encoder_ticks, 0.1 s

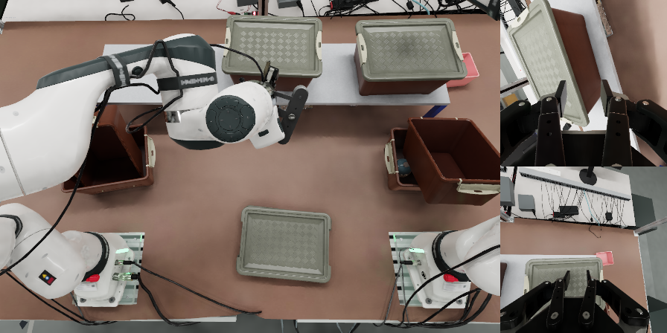R joints 35 3 -21 -97 -17 113 18, 640 -439 438, 28 -22 -93, -2 -97 23, 39. L joints -37 -5 -23 -122 41 142 26, 375 1 385, 61 -19 -76, -68 35 -64, 41. Camera -43 32 1036, 32 2 -95, 0 -100 -3
2446,2085,1805,945,1857,3335,2252,39,1632,1996,1784,658,2515,3664,2346,41

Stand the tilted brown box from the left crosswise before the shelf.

2447,2098,1804,955,1855,3333,2247,40,1636,1903,1849,621,2294,3526,2481,40
